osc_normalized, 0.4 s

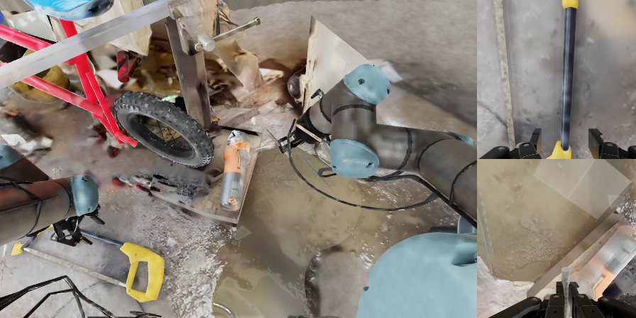R 486 -119 200, 15 34 -93, -54 82 22, 9. L 285 410 74, -21 -28 -94, 96 -26 -14, 56. Camera 79 -2 850, 50 1 -87, 1 -100 -1

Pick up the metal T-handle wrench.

[-0.581, 0.368, 0.086, 0.072, 0.103, 0.046, 0.99, 0.000, 0.000, 0.000, 0.000, 0.000, 0.000, -0.27]
